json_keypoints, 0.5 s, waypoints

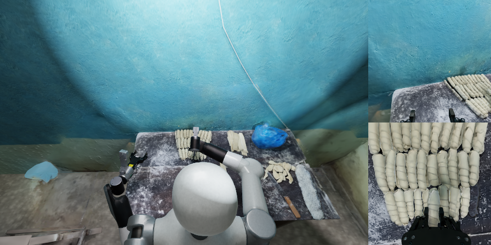R 556 -27 72, 37 -4 -93, -12 -99 0, 22. L 458 335 213, 92 -27 -28, -26 -96 5, 69. Camera -90 49 1144, 66 0 -76, -2 -100 -1
{"right": {"points": [510.7, -22.3, 182.9, 558.3, -6.7, 71.8, 553.1, -48.1, 71.6]}, "left": {"points": [347.9, 366.9, 247.0, 446.6, 291.6, 215.3, 470.3, 377.7, 210.7]}}

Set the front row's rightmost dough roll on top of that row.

{"right": {"points": [512.7, 9.2, 166.6, 558.5, 27.5, 55.5, 556.9, -11.8, 55.3]}}
